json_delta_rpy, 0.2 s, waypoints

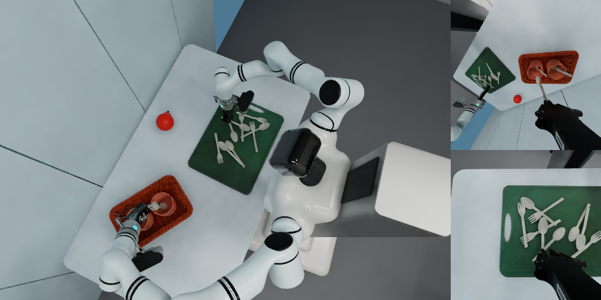R 326 -252 49, -12 1 -99, 6 100 0, 17. L 441 262 315, 30 -46 -84, 63 75 -19, 3. Camera 138 242 1312, 11 -26 -96, -92 -39 0

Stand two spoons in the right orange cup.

{"right": {"position": {"x": 1.0, "y": -0.1, "z": -2.3}, "rotation": {"roll": 0.0, "pitch": 0.1, "yaw": -1.7}, "grip": 0.27}, "left": {"position": {"x": 0.3, "y": 0.4, "z": 0.1}, "grip": 0.00}}
